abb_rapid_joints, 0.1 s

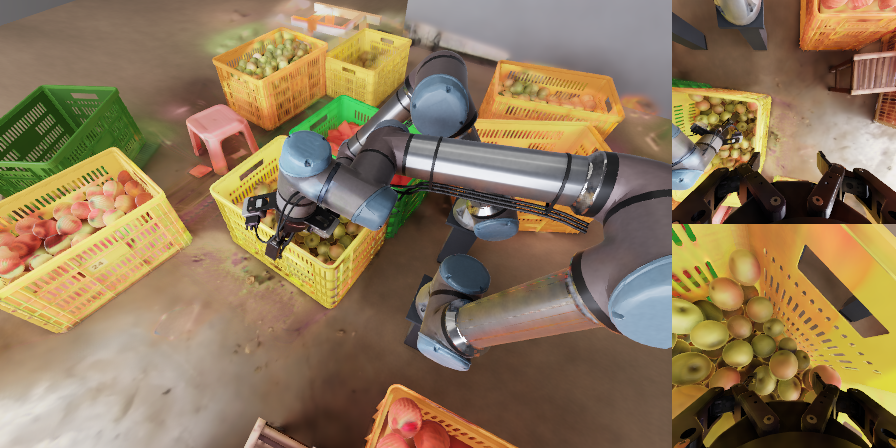R joints 105 -53 109 -129 -86 -25, 444 76 216, -28 0 -96, -61 77 18, 86. L joints 95 -110 118 -113 -91 5, 398 361 591, 26 0 -97, 0 100 0, 87. Camera 106 658 1191, 29 -53 -80, -88 -48 0
T_ROB_R: MoveAbsJ [105.0,-53.3,108.6,-129.1,-85.9,-24.6], vmax, fine, tool0;
T_ROB_R: g_MoveTo 85.8;
T_ROB_L: MoveAbsJ [94.7,-109.7,117.9,-112.8,-90.8,5.1], vmax, fine, tool0;
T_ROB_L: g_MoveTo 87.5;

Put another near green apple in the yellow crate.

T_ROB_R: MoveAbsJ [105.1,-52.9,108.8,-129.7,-85.9,-24.6], vmax, fine, tool0;
T_ROB_L: g_MoveTo 87.6;
